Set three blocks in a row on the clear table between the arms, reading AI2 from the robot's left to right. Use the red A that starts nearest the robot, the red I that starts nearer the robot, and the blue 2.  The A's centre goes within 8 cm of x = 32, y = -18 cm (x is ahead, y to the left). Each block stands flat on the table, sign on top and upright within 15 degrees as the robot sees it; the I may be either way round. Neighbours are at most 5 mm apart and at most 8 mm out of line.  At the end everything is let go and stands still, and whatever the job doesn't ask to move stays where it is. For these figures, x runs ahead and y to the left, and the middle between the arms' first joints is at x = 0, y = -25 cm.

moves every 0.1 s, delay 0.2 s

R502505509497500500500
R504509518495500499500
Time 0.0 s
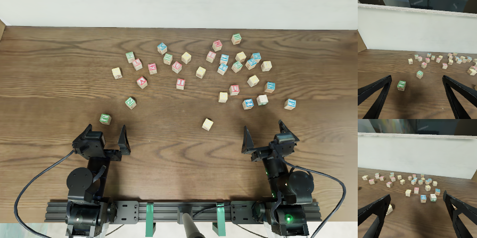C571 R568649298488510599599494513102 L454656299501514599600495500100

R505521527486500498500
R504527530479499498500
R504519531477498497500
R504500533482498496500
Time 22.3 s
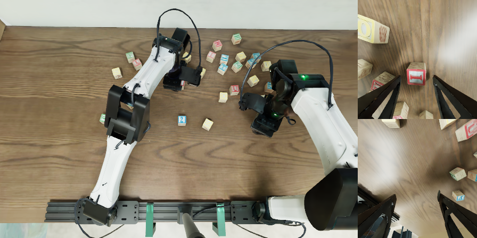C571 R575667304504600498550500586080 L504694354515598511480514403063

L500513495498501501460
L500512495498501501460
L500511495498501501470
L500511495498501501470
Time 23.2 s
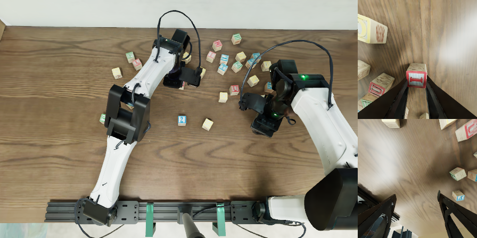C571 R575667304504600498550500586080 L504695354516598511480514403031

L494456467501494497490
L495455468503492496490
L494463465501492497490
L496475473500493498490
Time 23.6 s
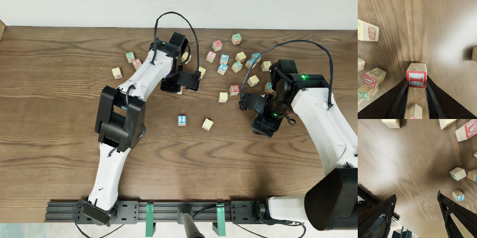C571 R575667304504600498550500586080 L501689345515598510482513402031

L496484472499493498490
L495489467498493498490
L493489460497493499490
L497485473499494498490
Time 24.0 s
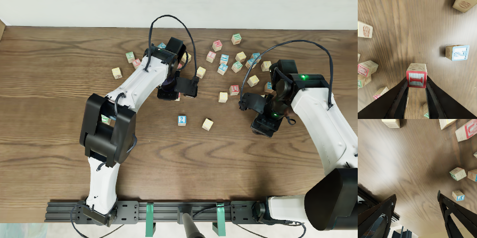C571 R575667304504600498550500586080 L498685334514599508488510401031

L499490474500493498490
L498497472499492498490
L497501468498492498490
L500497479499493498490
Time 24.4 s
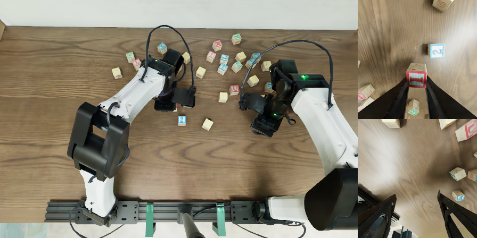C571 R575667304504600498550500586080 L496685323513599505493506400031

L503499488501495498490
L506501493502496497490
L506504492501497497490
L506502493501497498490
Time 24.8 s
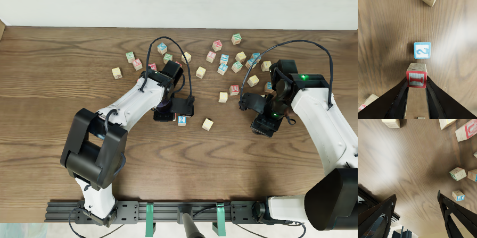C571 R575667304504600498550500586080 L495689316512599503497504400031

L506500495502497497490
L506499497502498497490
L505499498501498498490
L507498500501498498490
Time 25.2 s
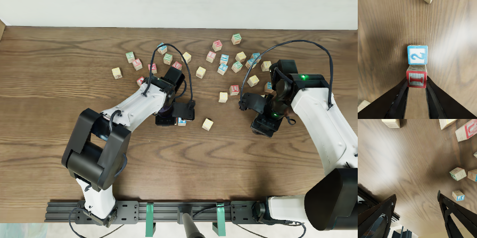C571 R575667304504600498550500586080 L496693314512599503498503400031

L507500500501498498490
L506501500
L504501499
L502501498
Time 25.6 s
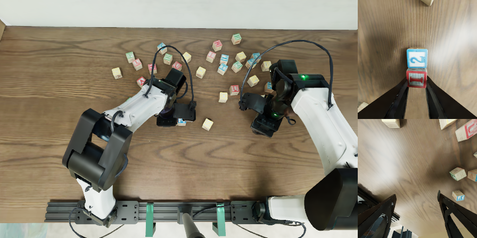C571 R575667304504600498550500586080 L497693314513599505498505400031

L502501498
L502501498
L502501498
L502501498
L502500498
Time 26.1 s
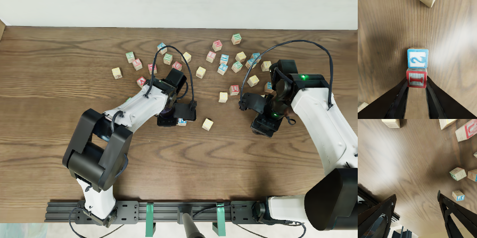C571 R575667304504600498550500586080 L498693314513599505499505400031

L501500498
L501499499
hold
L502499500
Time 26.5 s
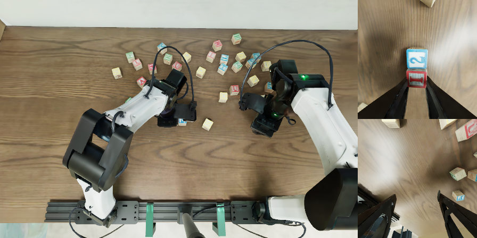C571 R575667304504600498550500586080 L498693313513599505500505400031

L502499500
L502499500
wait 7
L500500501
L500500502
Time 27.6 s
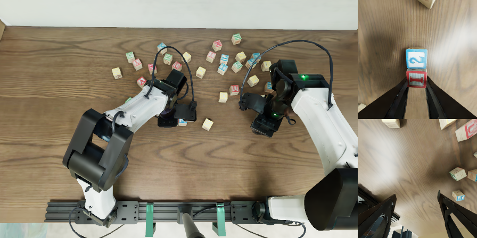C571 R575667304504600498550500586080 L498694313514599504500505400031

L500502502
L500503502
L499507501
L498511499498500501490
L497511497497500502525
L497510496497500502525
L497506498498500501521
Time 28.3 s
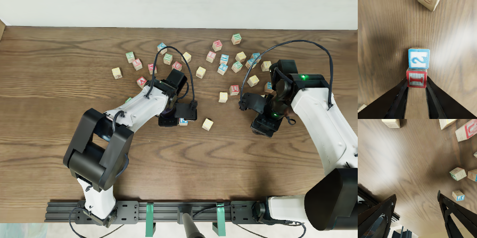C571 R575667304504600498550500586080 L499694314514599505500506400032

L498504498
L498504498
L497504498
L498495501501500500526
L499486503504500499526
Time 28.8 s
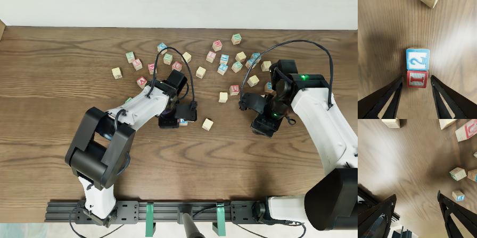C571 R575667304504600498550500586080 L499695314514599504500505400055

L494470511507499497512
L490455519510498495500
L482452527508492497500
L475456535505485499500
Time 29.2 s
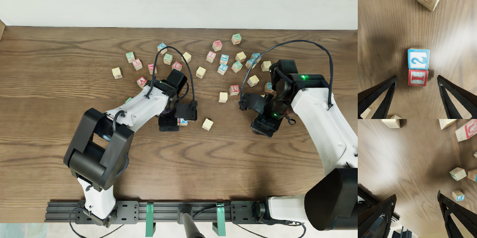C571 R575667304504600498550500586080 L499693315515599507500507400080

L479468532504486499500
L477476532502485501500
L472482531498484503500
L473486531499485503500
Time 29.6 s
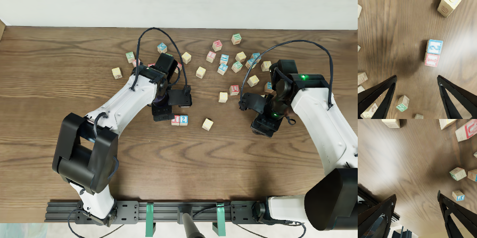C571 R575667304504600498550500586080 L493682322516598511512509401080

L469492533498483505482
L466493533496483506482
L469494532497484506491
L466496533498483506500
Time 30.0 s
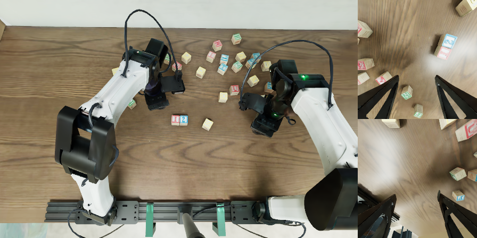C571 R575667304504600498550500586080 L487678329513599508526505404067

L464497533497482507500
L469498528498485507500
L469502528498483507500
L471503525498483507500
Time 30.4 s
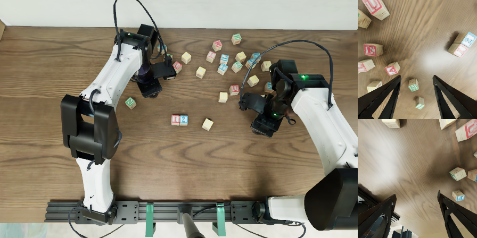C571 R575667304504600498550500586080 L479676337508600505542501409063

L473503524499484507500
L474507519499484506500
L478507516499485506500
L480507514499486506500
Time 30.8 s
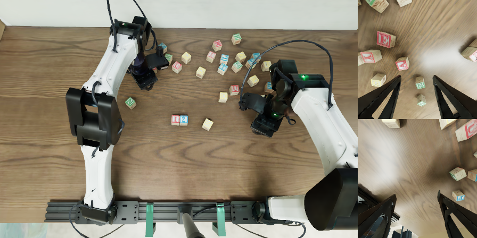C571 R575667304504600498550500586080 L473678344503600502555500416063

L481507513500488505500
L483504509500491505500
L485504507500494504500
L486505507501496504500
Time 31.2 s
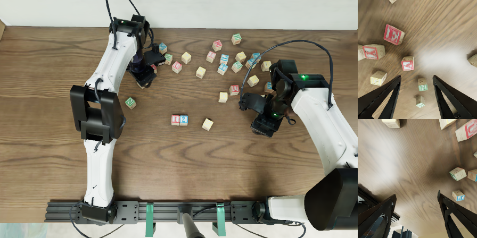C571 R575667304504600498550500586080 L471680346501600501564500423063

L487507507501497504500
L486510506500497504500
L486511505500498503500
L487509504499498503500
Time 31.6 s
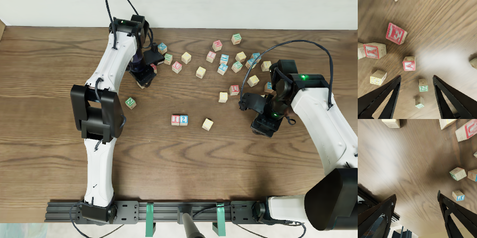C571 R575667304504600498550500586080 L471681347500600501566500425063

L487507502499498503500
L487507501499498504500
L487505501499498504500
L487505501499498504500
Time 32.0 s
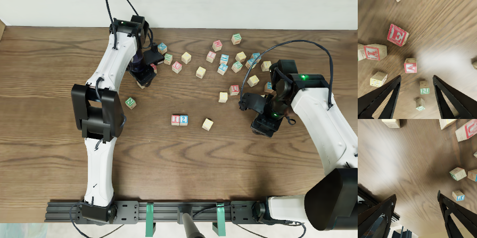C571 R575667304504600498550500586080 L471682348500600501566501425063

L487505501499498504500
L487505501499498504500
L487505501499498503500
L487505501499499503500
L487505501499499503500
L487505501499498504500
L487505501499499504500
L487505501499499504500
L487505501499499504500
L487505501499499503500
L487506501499499503500
L487505501499499503500
L487505501499499504500
L487505501499499504500
L487505501499499504500
L487505501499499504500
L487505501499499504500
L489505501499499503500
L491504501
L491504501
L491503501
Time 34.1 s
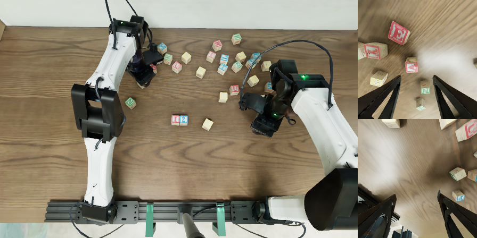C571 R575667304504600498550500586080 L470683348499600501567501426063

L491503501
L488510501499498502500
L484518502499496502500
L484524502499496502500
L486525500498497502500
L490522499498498502500
L491520499497499503500
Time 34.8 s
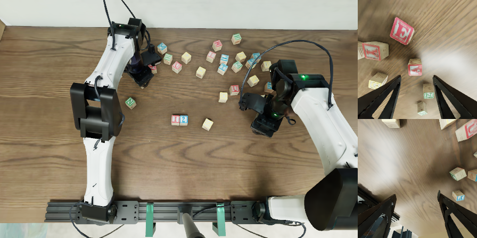C571 R575667304504600498550500586080 L468687350499600503569502427063

L491516499497499503500
L492515500498499502500
L492513502
L492512501
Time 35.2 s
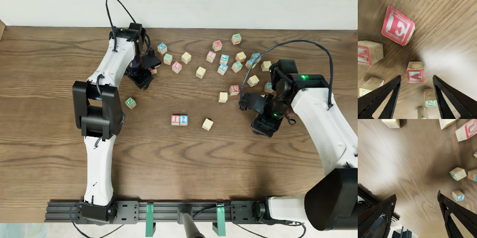C571 R575667304504600498550500586080 L467692349499600501569501427063

L492515499498499502500
L491514498498499503500
L491511498498499503500
L491508498498499503500
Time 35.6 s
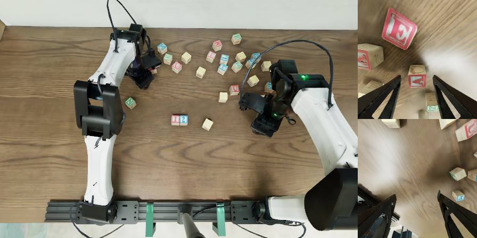C571 R575667304504600498550500586080 L467694351499600502569502427063

L492507498498499502500
L492507498
L492506498
L492505499
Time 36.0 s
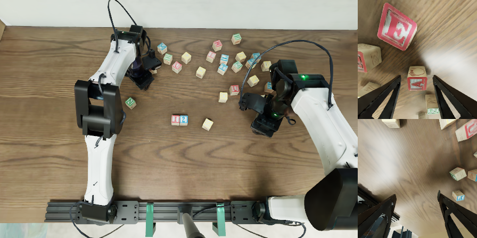C571 R575667304504600498550500586080 L467695350499600502569502427063

L492505499499499502500
L492505499
L492505499499499502500
L492505498499499502500
L491505498499499502500
L491505498499499503500
L492503499499499502500
L492503499
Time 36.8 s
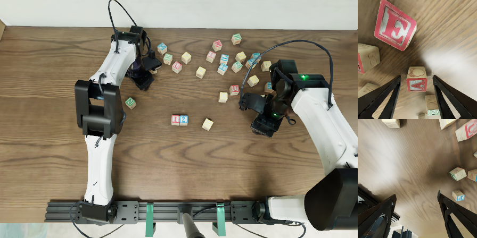C571 R575667304504600498550500586080 L467695350499600501569501427063

L492503499
L492503499
L492503499
L492503499499499503500
L491503500499499503500
L492503500
L493503499
L494502499
L494502499
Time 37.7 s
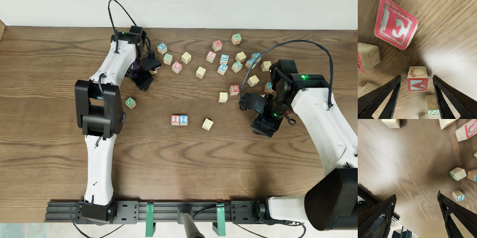C571 R575667304504600498550500586080 L467695350498600501569502427063

L494502499
L494502499
L495502499499499501460
L495502499499499501460
L497502499499499501460
L498502499499500501471
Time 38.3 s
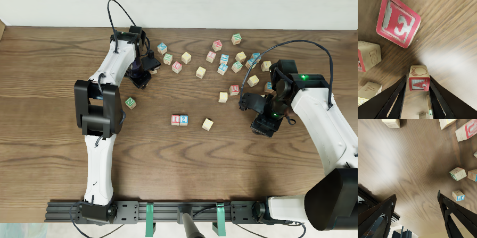C571 R575667304504600498550500586080 L466695350498600501569502428035

L499502500500500500472
L499502500500500500472
L499492500501500500490
L500482502504500500490
L503471498507506500490
L506460494509512500490
L513454485509519500490
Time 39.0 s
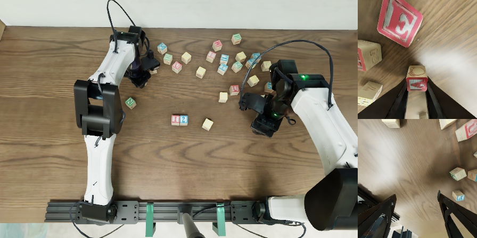C571 R575667304504600498550500586080 L466695350498600501569502428029

L519451480509525500490
L526460472507527501490
L530470468505527501490
L525479472503522501490
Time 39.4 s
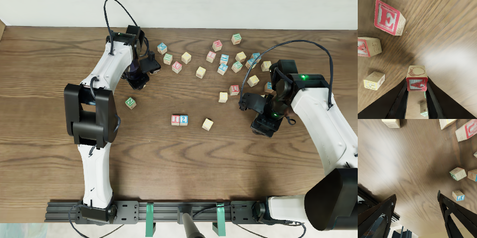C571 R575667304504600498550500586080 L467687344498600505559506419029

L523483471502521500490
L523485469502520500490
L523485470502519500490
L526487471503521499490
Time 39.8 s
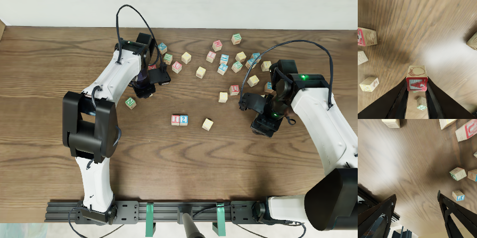C571 R575667304504600498550500586080 L473684334498600504540505409029

L526490470503522499490
L521492473502519499490
L522496474502520499490
L521499478503520498490
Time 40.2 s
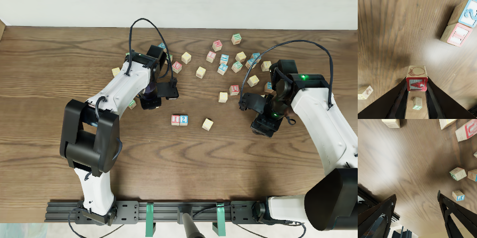C571 R575667304504600498550500586080 L480685324497600502523503403029

L520499480503519498490
L518500486503514498490
L515501491504509498490
L514501493503506497490
